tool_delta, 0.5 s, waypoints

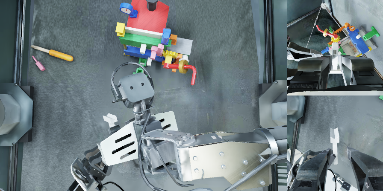R -56 463 -33, -50 86 13, 83 44 33, 28. L -79 500 -70, 59 26 76, -52 85 12, 9. Camera 719, -1 100 8, 100 1 0

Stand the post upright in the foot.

R491494512502499500499 L500500500500500500491
